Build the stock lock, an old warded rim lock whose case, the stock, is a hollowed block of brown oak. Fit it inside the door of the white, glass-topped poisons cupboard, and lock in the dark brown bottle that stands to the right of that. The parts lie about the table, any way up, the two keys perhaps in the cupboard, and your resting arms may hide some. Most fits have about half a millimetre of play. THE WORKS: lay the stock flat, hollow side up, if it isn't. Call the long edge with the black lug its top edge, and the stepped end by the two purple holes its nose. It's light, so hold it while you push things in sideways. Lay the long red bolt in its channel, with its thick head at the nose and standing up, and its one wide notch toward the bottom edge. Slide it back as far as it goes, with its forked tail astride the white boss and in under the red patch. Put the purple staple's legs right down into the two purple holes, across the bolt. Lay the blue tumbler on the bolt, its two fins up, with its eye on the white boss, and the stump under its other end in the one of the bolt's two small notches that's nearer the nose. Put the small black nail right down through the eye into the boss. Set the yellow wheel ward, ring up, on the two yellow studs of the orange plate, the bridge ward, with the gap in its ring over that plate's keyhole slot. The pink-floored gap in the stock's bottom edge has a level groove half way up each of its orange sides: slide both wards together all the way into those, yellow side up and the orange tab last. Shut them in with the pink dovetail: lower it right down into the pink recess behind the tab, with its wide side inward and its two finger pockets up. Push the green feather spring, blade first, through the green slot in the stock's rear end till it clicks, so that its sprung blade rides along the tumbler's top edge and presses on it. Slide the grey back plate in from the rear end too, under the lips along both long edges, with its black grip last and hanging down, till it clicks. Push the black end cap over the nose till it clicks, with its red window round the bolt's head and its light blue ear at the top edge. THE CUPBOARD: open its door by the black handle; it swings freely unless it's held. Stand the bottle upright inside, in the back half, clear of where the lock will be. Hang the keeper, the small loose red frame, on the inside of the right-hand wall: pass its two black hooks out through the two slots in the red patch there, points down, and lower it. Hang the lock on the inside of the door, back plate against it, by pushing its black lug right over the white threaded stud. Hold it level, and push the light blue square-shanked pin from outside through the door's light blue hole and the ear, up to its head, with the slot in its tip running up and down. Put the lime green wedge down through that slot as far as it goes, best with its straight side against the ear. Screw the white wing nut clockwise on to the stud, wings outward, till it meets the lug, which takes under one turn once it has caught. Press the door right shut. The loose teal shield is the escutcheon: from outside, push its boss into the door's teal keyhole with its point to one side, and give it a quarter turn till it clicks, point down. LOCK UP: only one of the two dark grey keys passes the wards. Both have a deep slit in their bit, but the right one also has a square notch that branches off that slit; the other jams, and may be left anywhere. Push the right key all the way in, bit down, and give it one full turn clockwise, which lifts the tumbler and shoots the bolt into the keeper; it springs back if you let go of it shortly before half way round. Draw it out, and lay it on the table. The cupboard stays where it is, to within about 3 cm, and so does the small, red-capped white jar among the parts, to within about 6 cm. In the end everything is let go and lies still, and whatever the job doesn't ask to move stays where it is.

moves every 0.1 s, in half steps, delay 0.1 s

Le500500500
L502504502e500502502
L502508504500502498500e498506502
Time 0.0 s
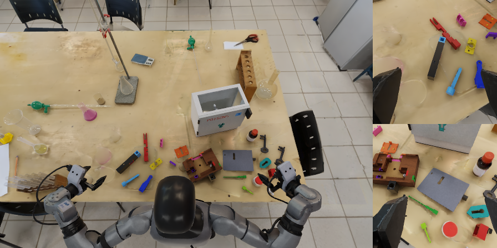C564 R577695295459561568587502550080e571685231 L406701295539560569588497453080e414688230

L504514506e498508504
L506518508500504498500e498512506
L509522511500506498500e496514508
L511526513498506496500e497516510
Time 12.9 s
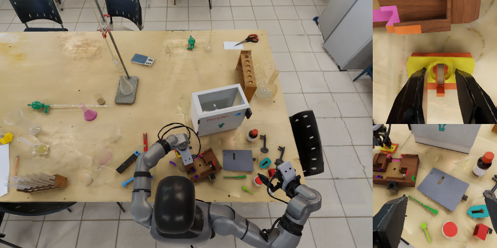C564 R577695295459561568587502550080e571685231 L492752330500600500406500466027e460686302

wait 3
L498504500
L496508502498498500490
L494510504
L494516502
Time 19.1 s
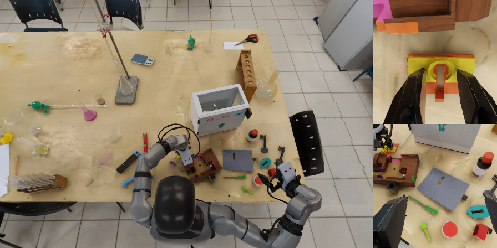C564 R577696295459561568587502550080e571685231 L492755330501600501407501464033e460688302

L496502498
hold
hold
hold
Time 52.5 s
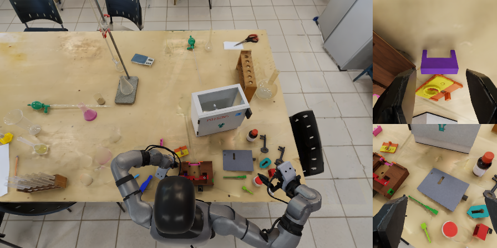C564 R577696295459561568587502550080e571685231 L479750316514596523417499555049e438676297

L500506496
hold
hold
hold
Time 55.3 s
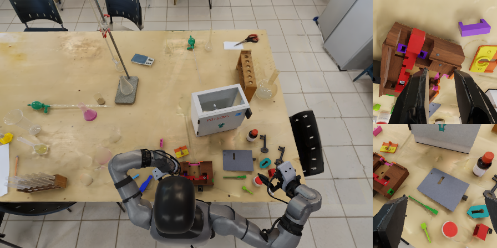C564 R577696295459561568587502550080e571685231 L485736305522597511458499591025e440665294

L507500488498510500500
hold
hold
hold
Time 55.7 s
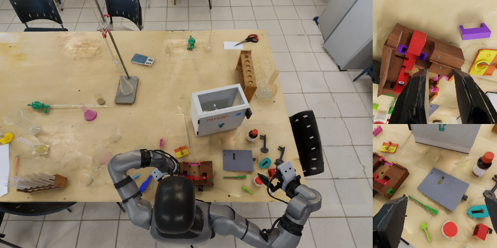C564 R577696295459561568587502550080e571685231 L485736303522597510459500591025e440666293

hold
L468510530502490498527
L435520556502478498527
L439530552502480500516
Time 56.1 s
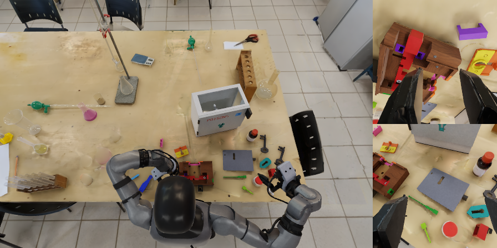C564 R577696295459561568587502550080e571685231 L483737306523597511456501590043e438666293

L464532532502490502500
L487522515
L493512510
L496506504
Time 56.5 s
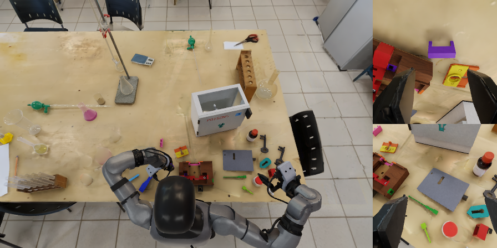C564 R577696295459561568587502550080e571685231 L476741312522597514450499586052e434670292

L498504500
hold
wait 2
L500516500498496500500
L502528502
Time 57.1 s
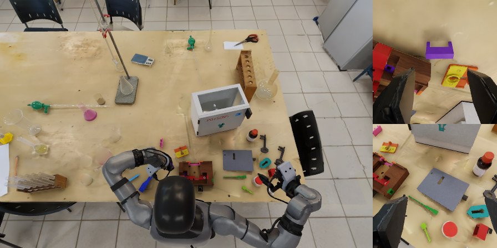C564 R577696295459561568587502550080e571685231 L476742312522597514449499586052e434670292

L504534504498496498500
L506534508
L506530508
L509526510
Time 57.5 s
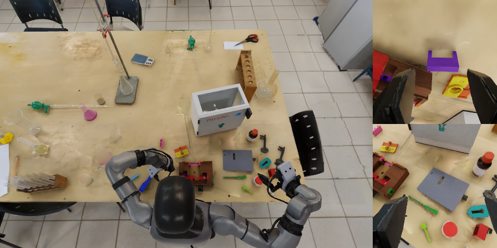C564 R577696295459561568587502550080e571685231 L477748312523597512448502585052e435674294

L504518508
L504512506
L502506504
hold
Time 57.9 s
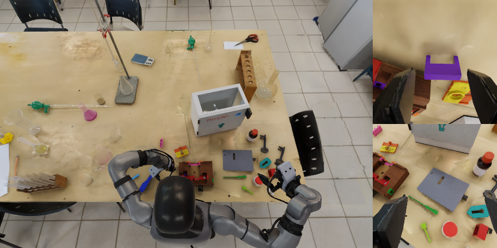C564 R577696295459561568587502550080e571685231 L478751313523597513448501585052e436676295

hold
hold
hold
L500500500500500502473
L500500500500500500473
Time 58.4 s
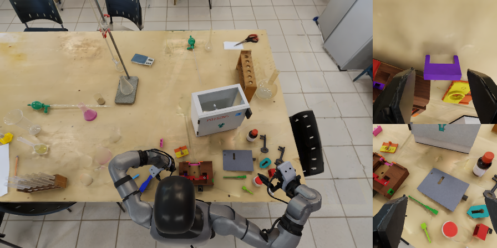C564 R577696295459561568587502550080e571685231 L478751313523596513448501585046e436676295

L498500498500500500484
L498500500500500500489
L500500500500500500489
L500500500500500500489
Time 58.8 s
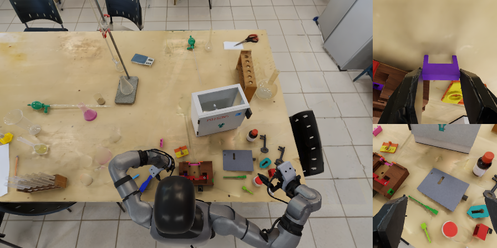C564 R577696295459561568587502550080e571685231 L478751313523597513447501585036e436676295

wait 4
L500494500
L500488500
L500466498500502500490
L502442498500504502490
L520422471500528502490
L539414442498552504490
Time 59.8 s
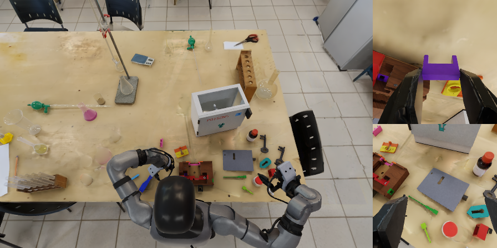C564 R577696295459561568587502550080e571685231 L478746313522597513450500587036e436672294

L568436426498566502490
L588464425498568500490
L584502439498554496490
L568522460502540494490
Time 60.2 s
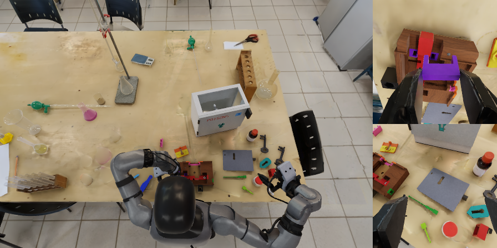C564 R577696295459561568587502550080e571685231 L489737300523597501486502599036e443666295

L539532484504520494490
L518534497502508496490
L504522506
L500514506
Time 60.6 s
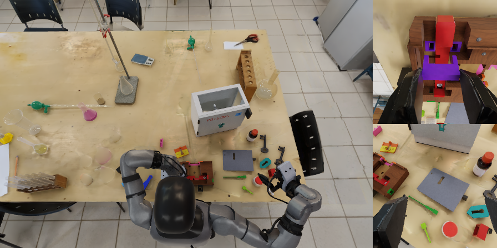C564 R577696295459561568587502550080e571685231 L495742296526597498499503600036e449669298

L502506506
L502504504
hold
hold
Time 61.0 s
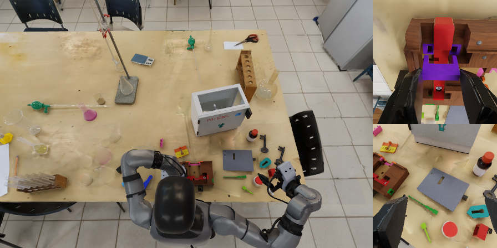C564 R577696295459561568587502550080e571685231 L496743296526597498499502600036e449670299

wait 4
L500504500
L500508500502500498490
L500512502
L500508500
L500508502
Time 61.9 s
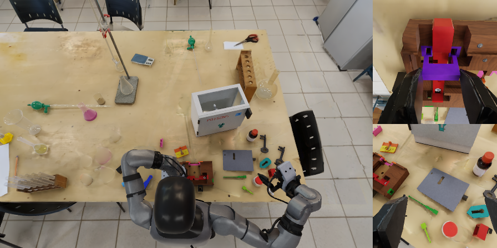C564 R577696295459561568587502550080e571685231 L496745296527596499499501600036e449672299

L500510500
L500512500
L500508500
L500508502
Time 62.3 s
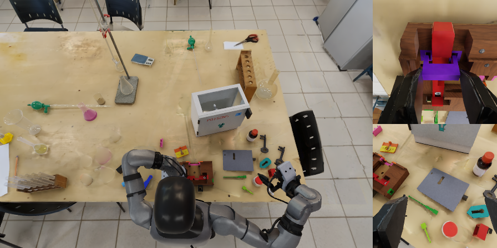C564 R577696295459561568587502550080e571685231 L496747296527596499499501600036e449673299

L500510502
L500512500
L500510500
L500510500
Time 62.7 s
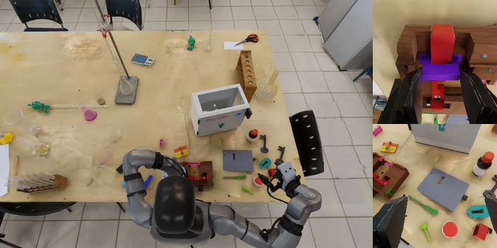C564 R577696295459561568587502550080e571685231 L496748297527596499499501600036e450674300

L500510500
L498512500
L498510500
L498506500
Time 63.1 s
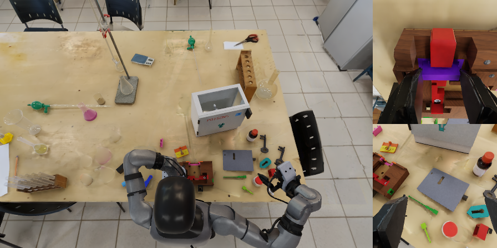C564 R577696295459561568587502550080e571685231 L496750297527596499499501600036e450676300

L500500500
hold
hold
hold
L500500500500500500514
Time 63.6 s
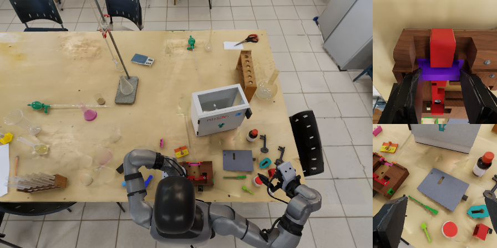C564 R577696295459561568587502550080e571685231 L496750297527596499499501600036e450676300

L500500500500500500507
hold
hold
hold
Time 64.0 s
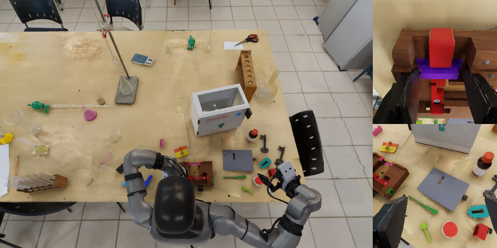C564 R577696295459561568587502550080e571685231 L496750297527596499499501600043e450675300

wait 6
L498494500
L496490500
L490470501
L488452503
L464446502500486500500
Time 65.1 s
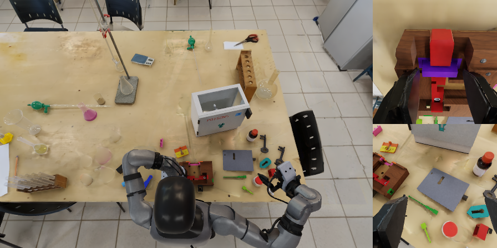C564 R577696295459561568587502550080e571685231 L495748297527596500499501600043e448674299

L444450499498470502500
L416468495494450504500
L401486492492440506500
L393502486490432509500
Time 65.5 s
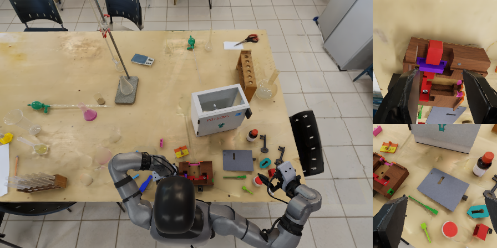C564 R577696295459561568587502550080e571685231 L484740298526597504477502597043e437668293

L393506488493432510500
L395508486493432510500
L397510486493432510500
L397512484493432510500
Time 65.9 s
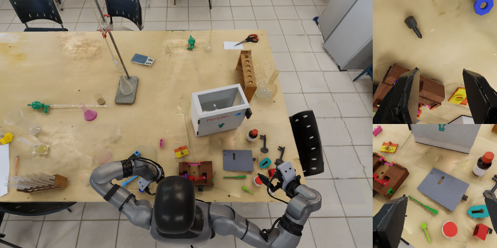C564 R577696295459561568587502550080e571685231 L465741297518598510438503578043e423669281

L399512484495432512500
L429516488496452508500
L459522492496472506500
L486518497496488502500
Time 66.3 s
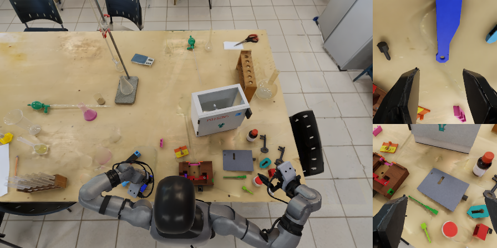C564 R577696295459561568587502550080e571685231 L450743295508599513414500551043e415673269

L492512498498494502500
L496506498
L496506496
L498506494
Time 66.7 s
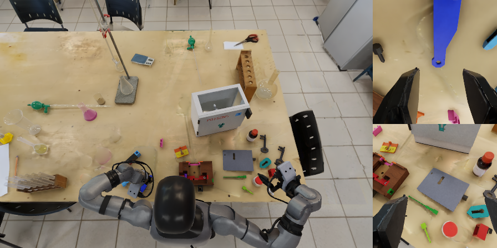C564 R577696295459561568587502550080e571685231 L449744295507599513412500548043e415673269

L498504494
hold
hold
hold
L500502500500500500489
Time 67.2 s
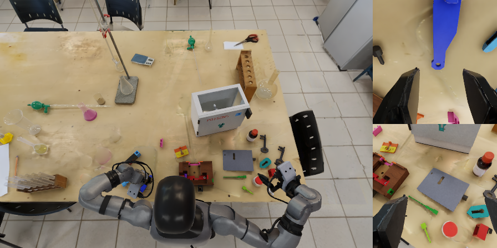C564 R577696295459561568587502550080e571685231 L448745295507599513412500547043e415673269

L500500500500500500489
L500512500498498500493
L502524500
L502534502
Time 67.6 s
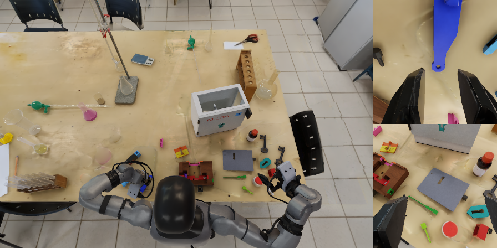C564 R577696295459561568587502550080e571685231 L448746294506599512412500547032e415673270

L502532508
L503528510
L503524510
L502518508
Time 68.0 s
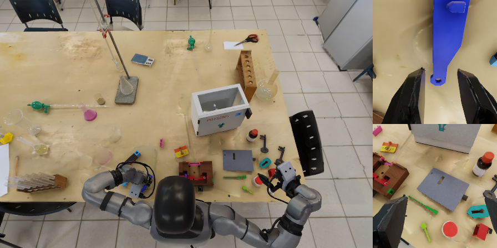C564 R577696295459561568587502550080e571685231 L448752295506599511412500547032e417675274

L502514506
L502506504
hold
hold
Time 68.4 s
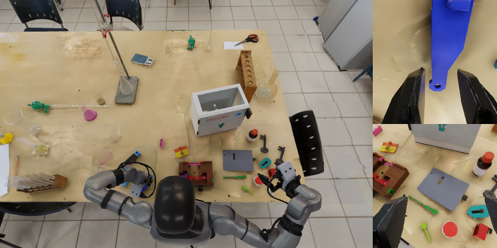C564 R577696295459561568587502550080e571685231 L448754295506599512411499546032e417676275

hold
L502500500500500500475
L502500500500500500475
L502500500500500500487
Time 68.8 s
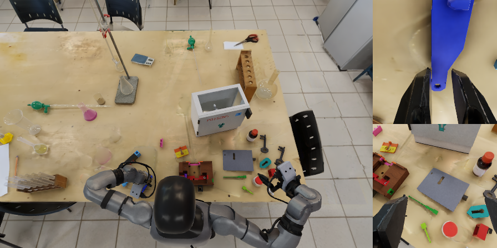C564 R577696295459561568587502550080e571685231 L448754295506599512411499546017e417676276

L502500500500500500493
L502500500500500500493
L500500500500500500493
hold
